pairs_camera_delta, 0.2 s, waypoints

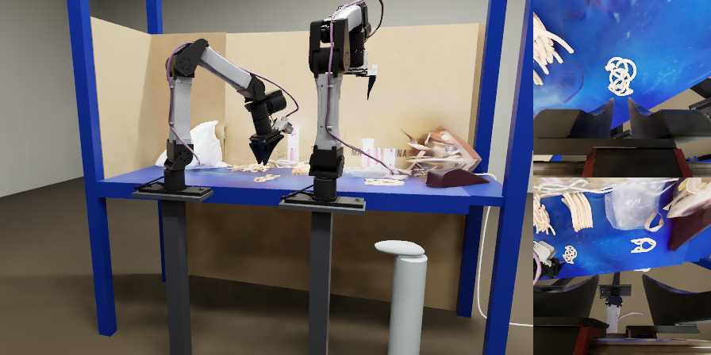R 283 -268 1231, 14 79 60, 95 6 -29, 87. L -12 -60 1322, 24 90 37, 62 15 -77, 28. Camera 268, 0 -98 -19

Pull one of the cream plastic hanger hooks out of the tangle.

L: position x=+5 y=+8 z=+3 rotation rx=+0.4 ry=+1.6 rz=-0.1 grip=-1
